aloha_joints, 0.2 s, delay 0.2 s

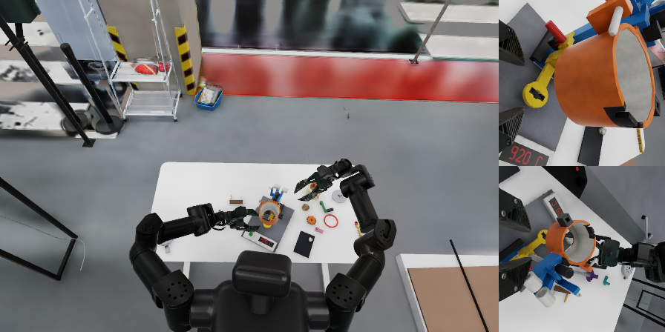R joints -69 -43 59 -57 -26 -15 96, 509 -196 251, -22 71 -67, 91 39 12, 34. L joints -70 43 -104 -93 48 2 -15, 457 -21 68, 22 -79 -58, -98 -16 -15, 52. Camera -109 45 1399, 56 -1 -83, 2 -100 2
[-1.229, 0.755, -1.819, -1.626, 0.831, 0.036, -0.259, 0.54, -1.212, -0.748, 1.032, -0.998, -0.462, -0.268, 1.671, 0.35]

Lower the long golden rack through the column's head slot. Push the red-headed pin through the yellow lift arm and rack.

[-1.316, 0.724, -1.846, -1.601, 0.730, 0.058, -0.344, 0.55, -1.163, -0.939, 1.054, -1.264, -0.370, -0.304, 1.586, 0.35]
